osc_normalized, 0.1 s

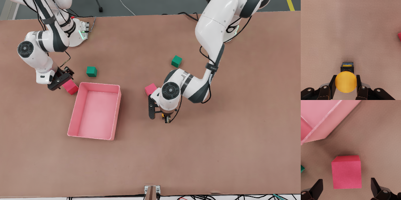R 389 -491 89, -1 1 -100, 64 -77 -1, 88. L 588 96 67, 0 0 -100, -100 -2 0, 39. Camera 849 24 1054, -33 -1 -94, 2 100 -2

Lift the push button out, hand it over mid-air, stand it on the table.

[0.001, 0.003, -0.048, -0.006, 0.001, 0.017, -0.99, 0.000, 0.000, 0.000, 0.000, 0.000, 0.000, 1.00]
